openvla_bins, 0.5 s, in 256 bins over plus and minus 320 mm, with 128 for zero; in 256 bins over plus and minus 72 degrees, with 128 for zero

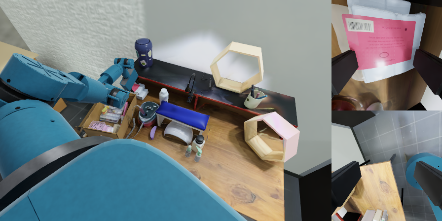R 557 457 448, 17 47 87, -64 72 -27, 72. L -233 -177 1190, 15 33 93, 40 -88 25, 71. Base. Head 43 50. Camera 886, 1 -64 -77

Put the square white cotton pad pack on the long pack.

128 128 128 128 128 128 255 127 125 124 128 128 128 255 128 128 128 128 128
